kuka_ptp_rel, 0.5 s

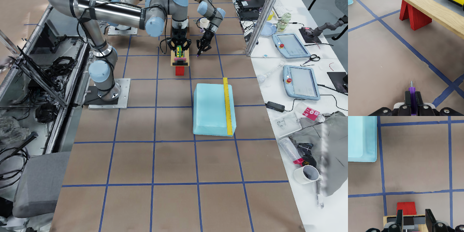R joints 87 -94 105 -102 -93 -273, 463 -277 258, -1 -4 -100, -100 2 0, 33. L joints -99 -143 -63 -92 53 130, 629 -19 29, -46 -54 -70, -78 63 3, 9. Camera 434 -1117 997, 0 49 -87, 100 -1 -1

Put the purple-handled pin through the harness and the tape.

R: GRIP(32.3)
L: PTP_REL {A1 0.69, A2 4.18, A3 5.23, A4 -12.03, A5 2.62, A6 -29.61}
L: GRIP(0.3)
